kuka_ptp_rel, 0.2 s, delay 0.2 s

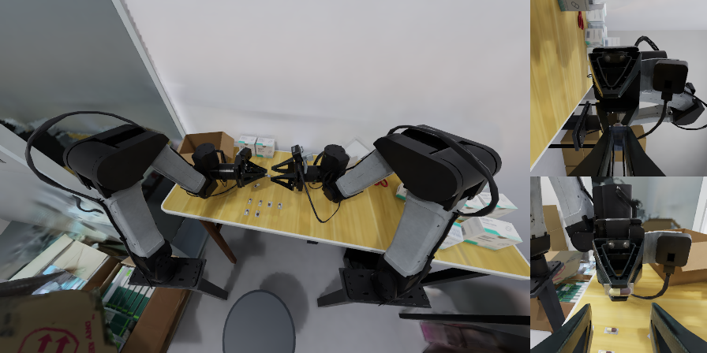R joints 26 110 37 70 -65 0, 281 -6 146, -1 100 -2, 100 1 -3, 47. L joints -21 107 34 72 69 -90, 281 35 150, 1 -100 0, 2 0 100, 11. Camera -83 -11 553, 65 7 -76, 7 -100 -4

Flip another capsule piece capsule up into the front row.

R: PTP_REL {A1 1.14, A2 0.23, A3 0.72, A4 -0.35, A5 0.99, A6 0.05}
R: GRIP(47.8)
L: PTP_REL {A1 0.00, A2 0.00, A3 0.00, A4 -0.12, A5 0.00, A6 0.10}
L: GRIP(4.0)
